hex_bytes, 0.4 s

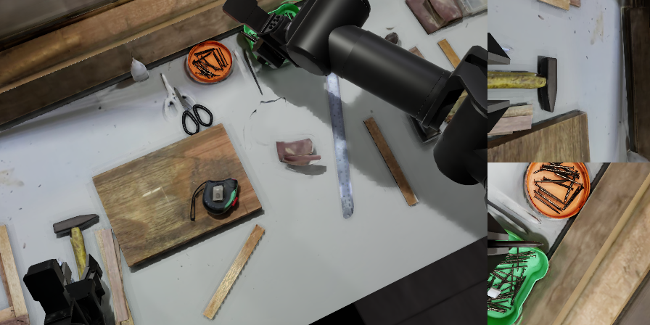R 39 897 513, -23 86 46, 57 -26 78, 8. L -304 914 62, -23 71 67, 95 0 32, 38. Camera 968, 0 96 28, 100 0 0

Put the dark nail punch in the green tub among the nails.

7909A789B80F8954CDFFF800800800800800800A5A
